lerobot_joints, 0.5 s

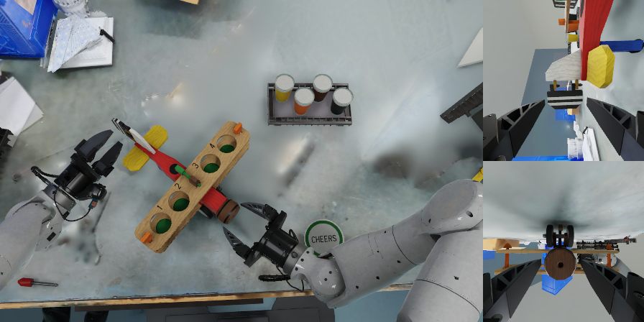R joints -2 -51 -65 -126 -127 38 52, 315 6 96, 62 74 -26, -77 64 0, 69. L joints 21 -19 26 -78 22 -22 52, 510 298 143, 77 -64 0, 0 1 -100, 82. Camera 120 6 1026, 34 -2 -94, -5 -100 0
{"right_j1.pos": -2.3, "right_j2.pos": -51.3, "right_j3.pos": -65.3, "right_j4.pos": -125.8, "right_j5.pos": -127.4, "right_j6.pos": 37.6, "right_j7.pos": 52.3, "right_grip.pos": 77, "left_j1.pos": 21.1, "left_j2.pos": -19.1, "left_j3.pos": 25.8, "left_j4.pos": -78.1, "left_j5.pos": 22.5, "left_j6.pos": -21.5, "left_j7.pos": 51.9, "left_grip.pos": 91}

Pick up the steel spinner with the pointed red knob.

{"right_j1.pos": -1.5, "right_j2.pos": -49.7, "right_j3.pos": -66.8, "right_j4.pos": -127.2, "right_j5.pos": -128.9, "right_j6.pos": 37.5, "right_j7.pos": 52.5, "right_grip.pos": 78, "left_j1.pos": 21.1, "left_j2.pos": -19.1, "left_j3.pos": 25.8, "left_j4.pos": -78.1, "left_j5.pos": 22.5, "left_j6.pos": -21.5, "left_j7.pos": 51.9, "left_grip.pos": 92}
